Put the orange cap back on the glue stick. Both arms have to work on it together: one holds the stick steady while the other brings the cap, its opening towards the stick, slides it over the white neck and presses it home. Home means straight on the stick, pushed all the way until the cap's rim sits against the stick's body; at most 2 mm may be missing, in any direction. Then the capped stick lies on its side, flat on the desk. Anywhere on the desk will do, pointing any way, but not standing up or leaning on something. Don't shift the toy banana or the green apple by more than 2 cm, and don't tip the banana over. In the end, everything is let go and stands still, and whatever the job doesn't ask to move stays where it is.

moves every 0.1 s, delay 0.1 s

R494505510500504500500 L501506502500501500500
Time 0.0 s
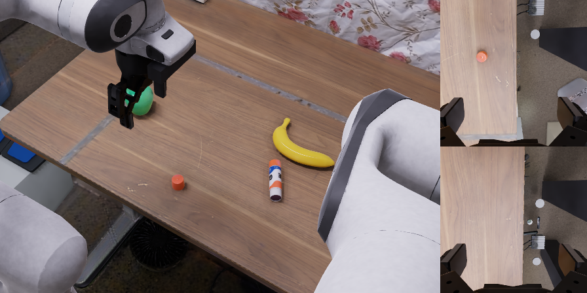C550 R572694365499600498445498417085e509606266 L465693432497600498445496417085e403606334

R489510521500507500500 L503512504500502500500
R477520540500515500495 L506525508500505500495
R466530557499520501495 L507537511500507500495
R459539568498523502493 L509547513499509500493
R457543574498524503500 L509551514498510500500
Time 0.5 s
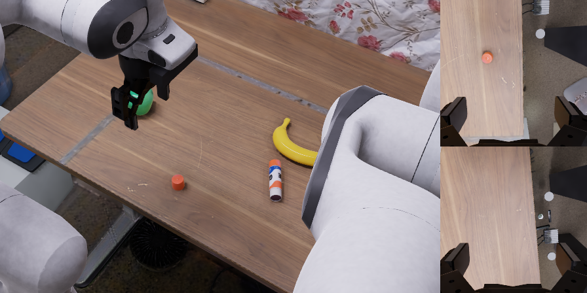C550 R567697374503600501434502425080e510604272 L466698434498600500442499418080e404605336

R458544576498525504494 L509552514498510501494
R460544577498526504500 L509551514498510501500
R460544576498526505494 L508550513498510501494
R460544576499526505500 L507549513499510501500
R460545575499526505495 L506549513499510501495
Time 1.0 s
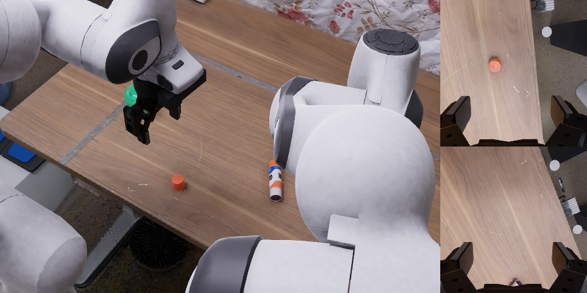C550 R552710399503600501414503449072e519599294 L470714439499600500434500425072e411601348

R462546574499526504500 L505550512499510501500
R465548573498526502500 L505550511499510501500
R466550572498525502500 L504551511499510501500
R465554571498525502500 L504552509499510501500
R465557571498525502500 L503552508499510501500
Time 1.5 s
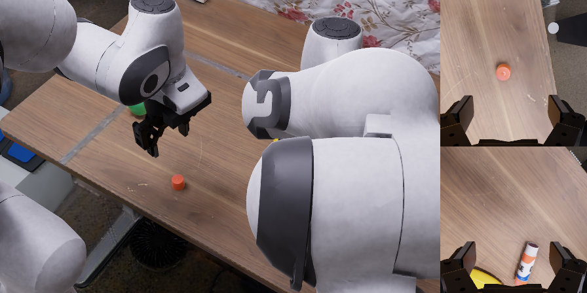C550 R539724424501600501402501480069e531603320 L473729443500600500427501432069e420599362

R469560564498521501500 L502550506499509501500
R474561557498518501500 L502547505499508501500
R484556542499511500500 L501539503499506501500
R492549529499506499500 L501532502499504500500
R498533518499503498500 L501521502
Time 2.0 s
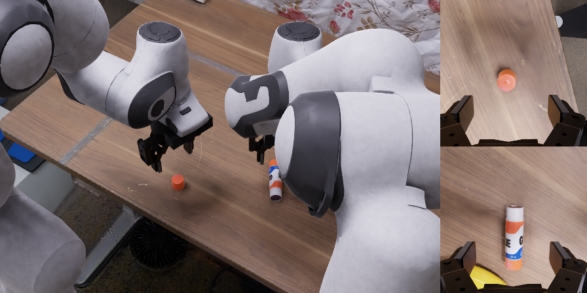C550 R528743443498600500400498503069e538615344 L473745444500600501421500438069e429600376

R501518511 L501513502
R502507507 L501507502
R501502505 L502505502
R501503504 L502504502
R500504502 L502505501
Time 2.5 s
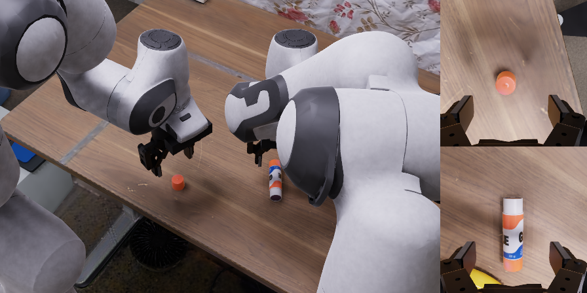C550 R527748446499600500400499505069e539619349 L473748445500600501421500439069e431600379

R500504500 L501505501
R500504500 L501505500
R501504500 L501504500
R501502500 L501502500
hold
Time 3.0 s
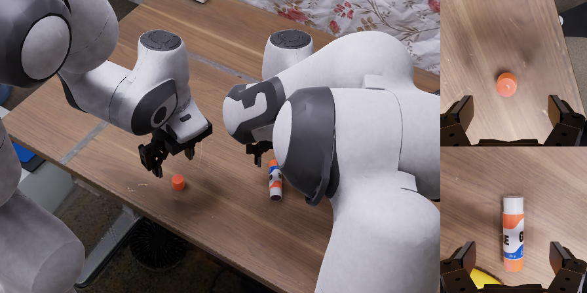C550 R527749446500600500400500505069e538620350 L474749445500600500420500440069e432601380

hold
hold
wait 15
R500507501 L500507501
R500514504 L501515502
R500521505 L501523503
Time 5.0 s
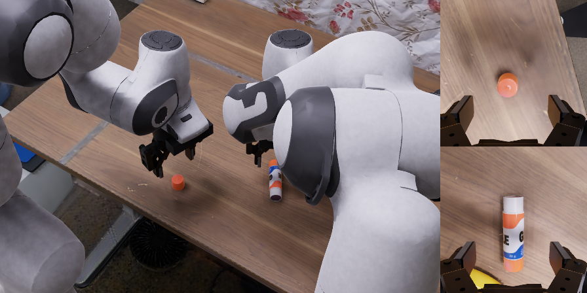C550 R527750447500600499400500505069e538620351 L474749445500600500420500439069e433601381

R499527506501499501500 L501530503
R499524508 L501530502
R500524509 L501530502
R502522509e494513514 L502527502
R502520510e492512513 L503525503
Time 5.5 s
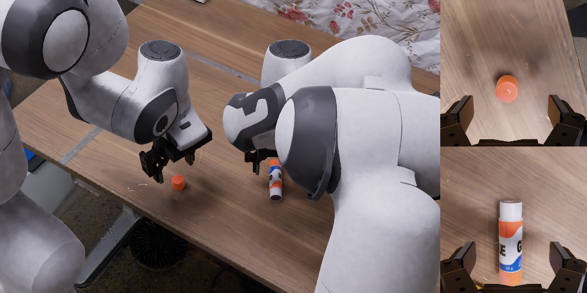C550 R527756446499600498400499504069e539623353 L473755445501600500421501439069e436603385

R502518509 L504522503
R498515509 L505520503
R497514509 L506519503
R498514509 L506519503
R499515509 L505520503
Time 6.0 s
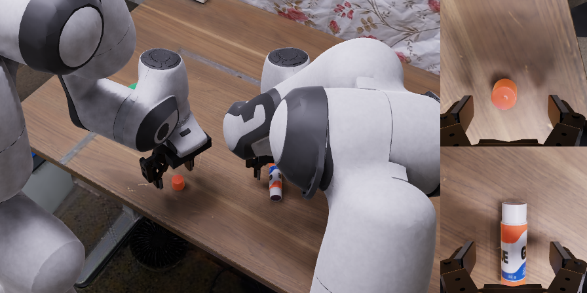C550 R527760446501600499400501504069e538625355 L473759445501600500421501439069e439604389

R500514509 L505518503
R499512509 L504516504
R499509509e492507508 L504513504
R499507509e491506507 L504511504
R499506508 L504510503
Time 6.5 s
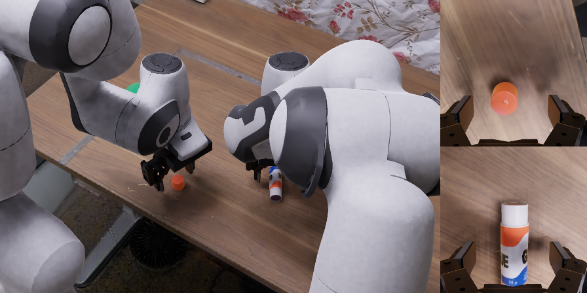C550 R528762446501600499400501504069e538626356 L473761445500600500421500439069e441606391

R497506508 L504510503
R498505506 L503510503
R499504504 L502508503
R500503502 L500505502
hold
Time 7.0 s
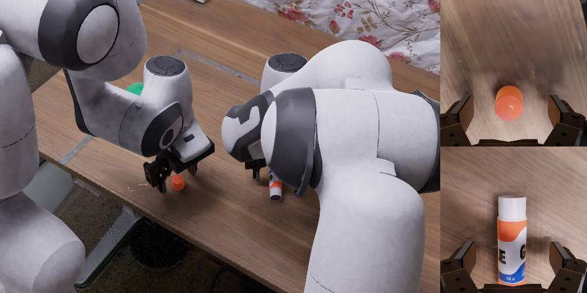C550 R527763448500600500400500504069e536627357 L474764446500600500420500440069e443607394

hold
L500497500
L500496499
L500496499
L500496499
L500496499
L500496499
L500496499
L500496499
L500497499
L500497498
L499498497
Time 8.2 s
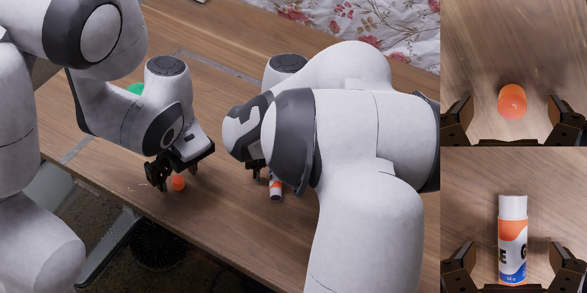C550 R527764448499600500400499504069e536627358 L475764447500600500420500440069e443608395

L499499497
L498500496
L498500496
L499500497
hold
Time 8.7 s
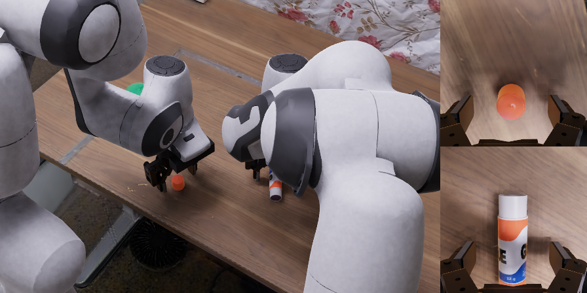C550 R527764448499600500400499504069e536627358 L474764446500600500420500440069e443607394

hold
hold
hold
R500499499499500500460 L500500500500500501460
R500499499499500500460 L500500500500500501460
R500499499499500500460 L500500500500500501460
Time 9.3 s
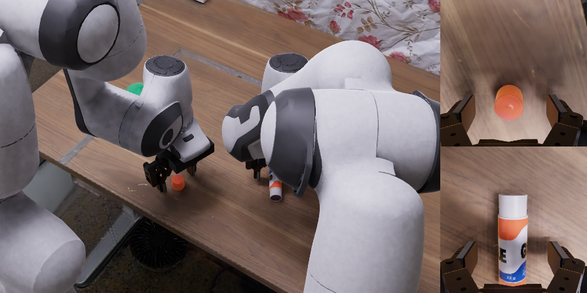C550 R527764448499600500400499504059e536627358 L474764446500600500420500440059e443607394

R500500499499500500460 L500500501500500500460
R500500499499500500462 L499500502501499500463
R500500499499500500475 L499500502501499500475
R500500500500500500475 L499501502500499500475
R500500500500500500475 L499501502500499500475
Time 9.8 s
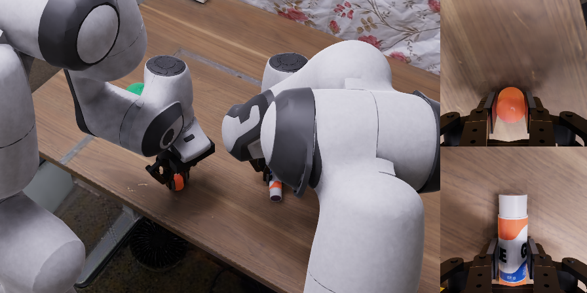C550 R527764448499600500400500504025e536627358 L474764446500600499420500440025e443607394

R499490499500497500490 L500497501
R497480497501495500490e495487489 L500494501
R497476497504477502490e502483484 L501486501
R497475496508461503490 L501479501
R498478493511449504490 L502474501498500499490
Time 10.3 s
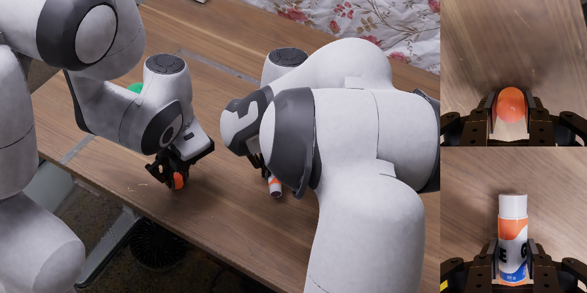C550 R526760449498600501400499491025e536625356 L474762446500600499421500439025e442606392

R499482492513445504490 L503472501496501497490
R501485491514443503490 L503472502493501495490
R501486491516443501490 L504473503491501492490
R500486492518442499490 L505474505490501491490
R498486493519442497490 L507475506489502490490
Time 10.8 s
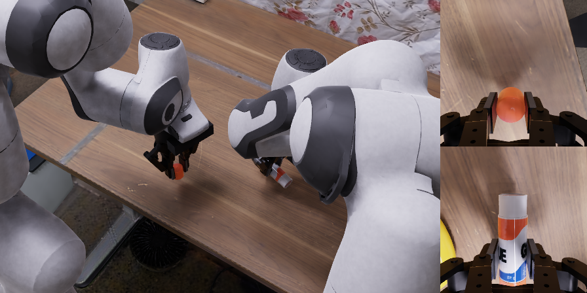C550 R524753448489599510426499433025e543621350 L475754446503600494421499438025e437603386

R496486492521442494490 L509476507489502490490
R495486493522443493490 L511477508489502489490
R493487492523443492490 L512478508489501489490
R491488492524444491490 L513478509489501489490
R489491493525444490490e528503487 L513479509489501489490
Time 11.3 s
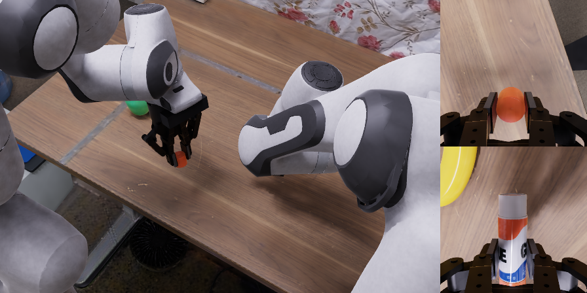C550 R522748446480595524499524403025e553619344 L477744447515597478421498439025e433602383

R487494494526445490490 L513479510489501489490
R484497494527445490490 L514480512490501489490
R481499495528446490490 L515482513489501489490
R480500495528446489490 L516484514489501488490
R479500496529447488490 L517487514489501488490
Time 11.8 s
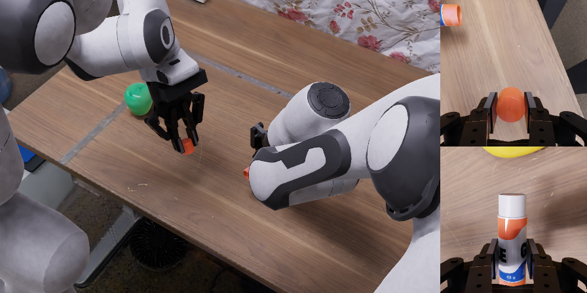C550 R519745443475590536565543438025e560619340 L481734448525591465421498439025e432602384

R479501496530448487490 L518491516489501489490
R479501496531449486490 L520494517488501489490
R480503495532450484490 L523497517488501489490
R478505494532451483490 L524500518488501488490
R476505493531454482490 L526504516488501488490
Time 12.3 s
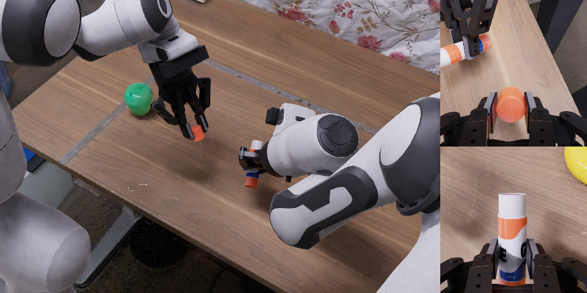C550 R514745441466581548593535507025e563623342 L487726450534582454421498439025e433603388

R476502494530458481490 L527507514488501488490
R480498495525466483490 L526513511490501490490
R484496496520474486490e483501510 L524517508493501493490
R490495496513484492490e496500502 L520518506496500494490
R495495495507491497490 L517517503498500495490
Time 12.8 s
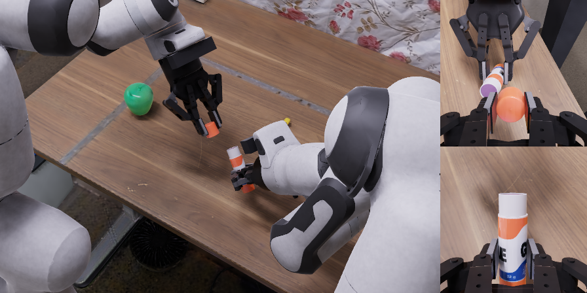C550 R508747441459573555583504556025e552625351 L493726451540573445421498439025e436606396

R497496493503496500490 L514513504499500496490
R497496494502498502490 L511511506500500496490
R496496494502499502490 L509510507500500496490
R495496493501499503490 L509510507500500496490
R496497494 L509510507500500496490
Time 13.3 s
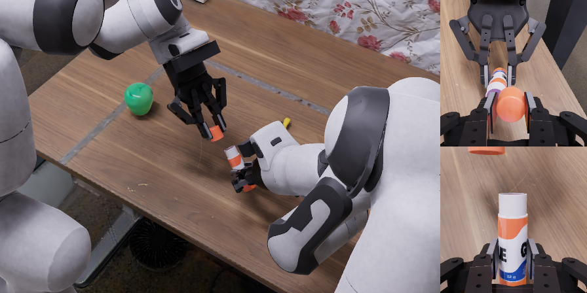C550 R508747440459572556580499560025e552625351 L495728450541572444421497439025e437607397

R498498495 L509510507500500496490
R500499498 L507510507
L505509507
L502506506
L500502504
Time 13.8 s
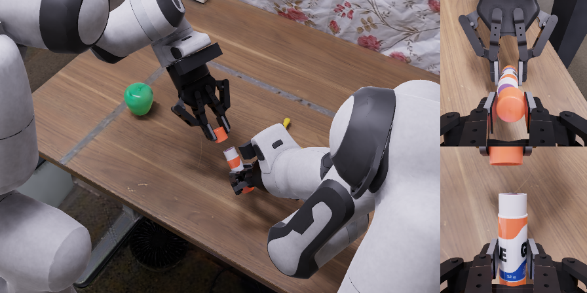C550 R507746439457571556580500560025e553625350 L497730451543571443420500440025e438608399

L499498501
L499496499
L500496498
L500497497
L499497497
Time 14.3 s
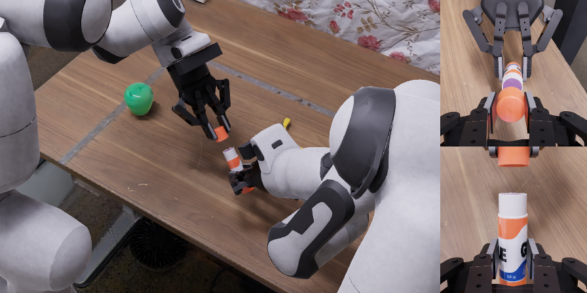C550 R507746439457571556580500560025e553625350 L497731452543570443420500439025e438610401

L499497497
L499497497
L499497497
L499497497
L499497497
L498498497
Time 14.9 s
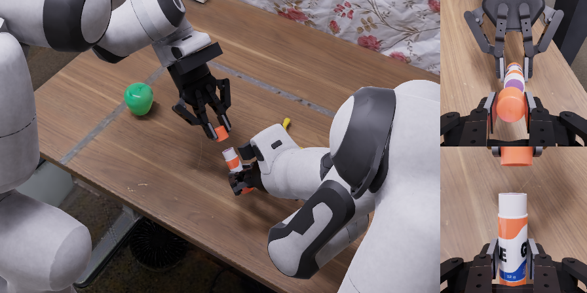C550 R507746439457571556579500561025e553625350 L498731452543570444420500440025e438609401

L498499497
L499500497
L499500498
hold
hold
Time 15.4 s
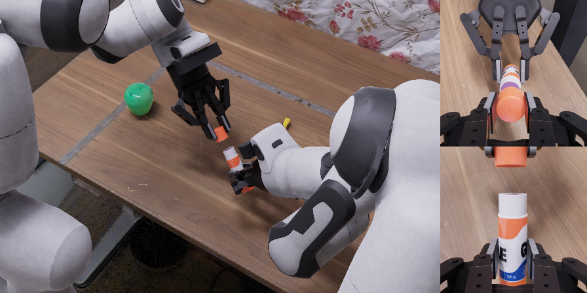C550 R507746439457571556579500561025e553625350 L497730451543570444420500439025e438609400

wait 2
R500501500 L502502500
R500500500 L504503498
L505505497
L507507495
Re509501497 L508509494
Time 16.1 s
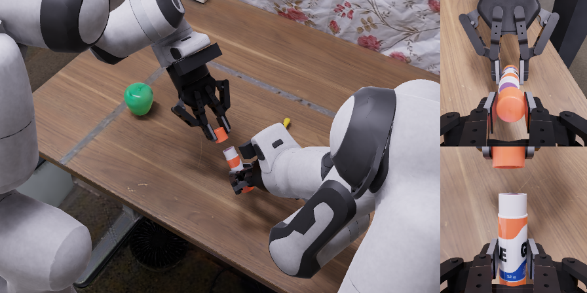C550 R507746439457571556580500560025e554625350 L497730451543570443420500440025e438609400

Re511501496 L509511495
L508512495
L508512496
L507512497
L507512497
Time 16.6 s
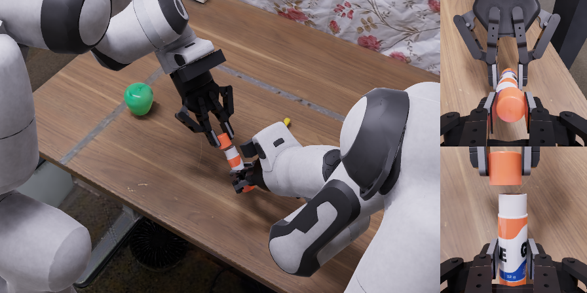C550 R508746439457571556580501560025e556625349 L499732448543570443421500439025e439609400

R497500499 L508513496
R497498499e507500495 L508515494
R496492502e508497493 L510518490
R494487506 L513521487
R492483511 L515523484
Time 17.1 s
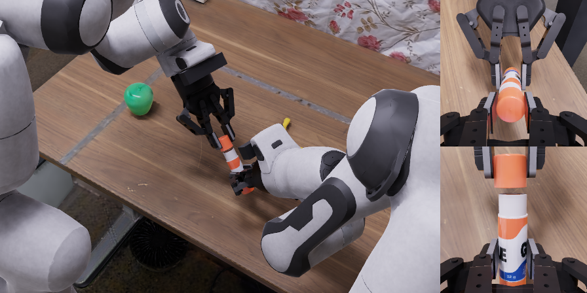C550 R507746439457571556580501561025e558626349 L500734448544571445421500438025e439609400

R491483514 L516524482
R491481517 L516524485
R487475522 L517525483
R487474522 L517524484499503499490
R488475521503501501490 L516522485499503499490
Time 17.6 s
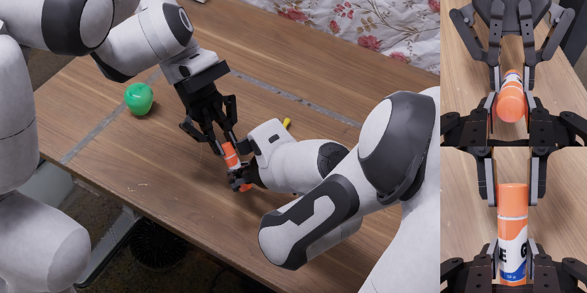C550 R506745439457573554579501561025e560625347 L501736446544572446422500437025e440609399

R487474520504501502490 L516522484498503499490
R487474520505501502490 L515522484498503499490
R487474520505501503490 L515521484498503499490
R487474520505501503490 L515521484498503499490
R487474520505501503490 L515521484498503499490
R487474520505501503490 L515521484498503499490
R491482514505501503490 L510515488498503499490
R495489508505501503490 L506509493498503499490
R497494505505501503490 L503505496498503499490
R499498501505501503490 L501501499498503499490
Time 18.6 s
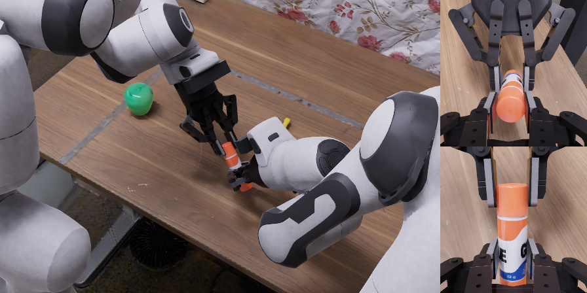C550 R506746440458574553579501561025e560625347 L501736446544572446422501437025e440609399

R499499502504501502490 L500501500498503499490
R499500502503501501490 L500501501498503499490
R499500502 L499501502499503500525
R500500501e500502502 L499500502499503500525
R500502500e502503501 L493493510498503500525
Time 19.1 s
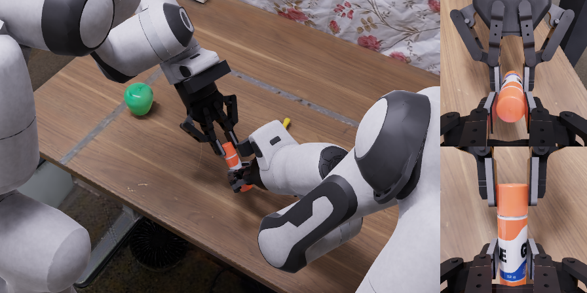C550 R506745440457572555579500561025e559625348 L501736446544571446422500438029e439609400

R501504497 L486485518499503500517
R501508495495500497490 L472474538499502500506
R503512495490501494490 L458467553
R504518496481501486490 L451469561
R505519498475501480490 L449474562500503502500
